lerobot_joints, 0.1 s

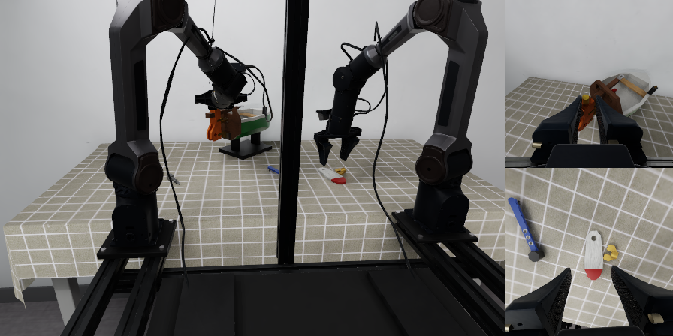R joints 25 94 -51 -2 44 7, 269 -169 65, 11 4 -99, 35 -94 0, 64. L joints -39 96 -52 -81 -46 52, 415 151 194, 91 17 -36, 18 -98 -1, 22. Camera -560 126 375, 92 -8 -37, -8 -100 0
{"right_j1.pos": 24.6, "right_j2.pos": 94.5, "right_j3.pos": -50.5, "right_j4.pos": -1.9, "right_j5.pos": 44.1, "right_j6.pos": 6.8, "right_grip.pos": 64, "left_j1.pos": -39.5, "left_j2.pos": 95.9, "left_j3.pos": -51.9, "left_j4.pos": -80.8, "left_j5.pos": -46.1, "left_j6.pos": 51.6, "left_grip.pos": 22}

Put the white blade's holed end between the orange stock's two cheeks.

{"right_j1.pos": 23.0, "right_j2.pos": 96.2, "right_j3.pos": -51.8, "right_j4.pos": -0.1, "right_j5.pos": 48.1, "right_j6.pos": 5.4, "right_grip.pos": 64, "left_j1.pos": -40.5, "left_j2.pos": 93.8, "left_j3.pos": -51.0, "left_j4.pos": -82.1, "left_j5.pos": -47.8, "left_j6.pos": 52.5, "left_grip.pos": 22}
